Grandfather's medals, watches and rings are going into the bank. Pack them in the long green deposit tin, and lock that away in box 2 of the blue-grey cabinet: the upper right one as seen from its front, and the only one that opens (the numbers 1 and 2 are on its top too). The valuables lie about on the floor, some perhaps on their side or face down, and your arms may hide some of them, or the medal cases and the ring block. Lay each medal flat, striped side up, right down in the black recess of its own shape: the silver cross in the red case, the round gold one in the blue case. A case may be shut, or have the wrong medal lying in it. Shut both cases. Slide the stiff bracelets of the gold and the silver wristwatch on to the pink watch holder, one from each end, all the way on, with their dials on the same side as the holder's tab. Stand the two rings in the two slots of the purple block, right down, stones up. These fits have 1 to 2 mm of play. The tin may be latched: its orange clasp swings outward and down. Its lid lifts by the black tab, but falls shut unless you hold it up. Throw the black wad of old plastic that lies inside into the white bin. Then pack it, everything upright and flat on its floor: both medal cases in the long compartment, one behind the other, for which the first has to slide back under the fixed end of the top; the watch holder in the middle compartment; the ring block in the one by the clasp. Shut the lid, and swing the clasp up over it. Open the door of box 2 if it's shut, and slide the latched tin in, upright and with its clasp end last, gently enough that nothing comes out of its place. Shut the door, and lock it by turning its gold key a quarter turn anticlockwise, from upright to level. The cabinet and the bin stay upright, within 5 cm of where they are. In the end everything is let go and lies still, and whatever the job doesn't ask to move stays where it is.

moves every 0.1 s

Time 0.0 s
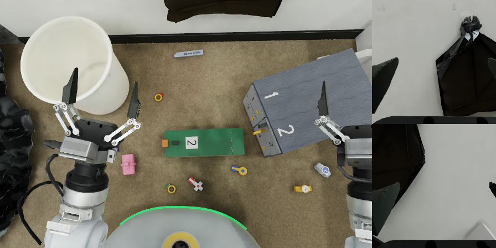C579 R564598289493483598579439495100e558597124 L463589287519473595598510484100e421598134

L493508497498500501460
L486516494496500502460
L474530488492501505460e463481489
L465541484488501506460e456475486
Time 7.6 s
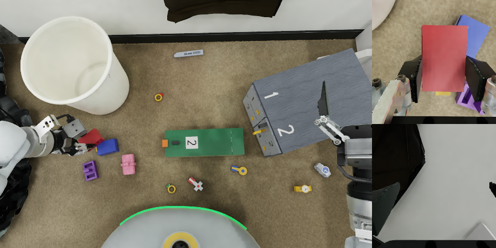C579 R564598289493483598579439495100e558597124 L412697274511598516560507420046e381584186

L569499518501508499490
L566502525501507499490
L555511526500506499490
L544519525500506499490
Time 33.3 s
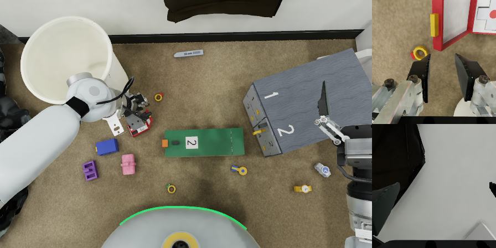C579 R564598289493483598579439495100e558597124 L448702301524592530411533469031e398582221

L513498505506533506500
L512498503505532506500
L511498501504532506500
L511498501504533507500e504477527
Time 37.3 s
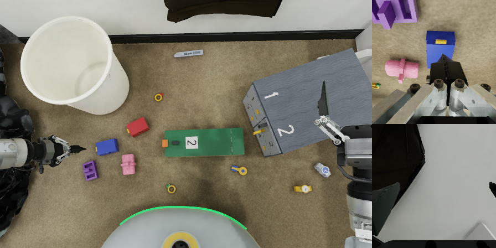C579 R564598289493483598579439495100e558597124 L397699270555584506479507598000e376549224

L491506499
L497503500
hold
hold
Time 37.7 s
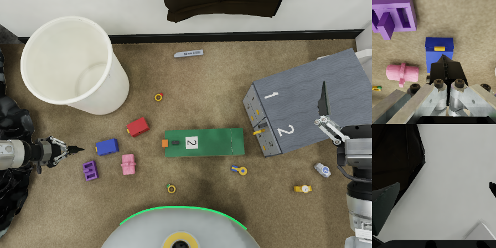C579 R564598289493483598579439495100e558597124 L395700270555583506480506598000e377552223

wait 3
L504511501
L508521501
L510528499
L507531500
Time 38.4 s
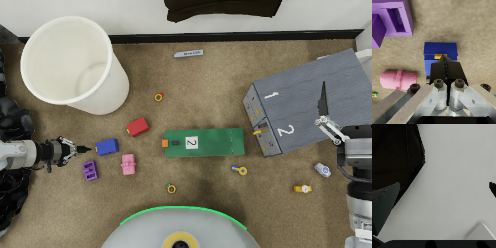C579 R564598289493483598579439495100e558597124 L399708270556583506480506598000e381559225

L506520501
L508508501e502509495
L504498503e494499494
L503493503
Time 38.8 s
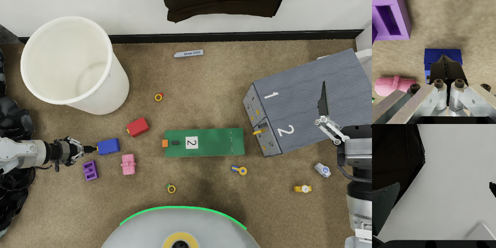C579 R564598289493483598579439495100e558597124 L402712271555583506481506598000e383564224

L502490501
L503487504
L509480505
L514475505
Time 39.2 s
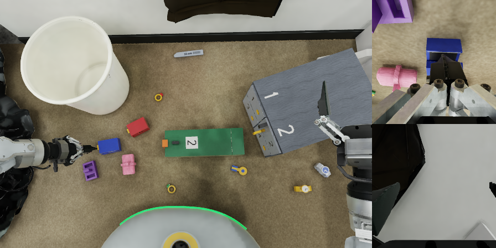C579 R564598289493483598579439495100e558597124 L404706271555583506480506598000e379557224

L520474507
L524477508e489482496
L528482508e493488497
L530484510
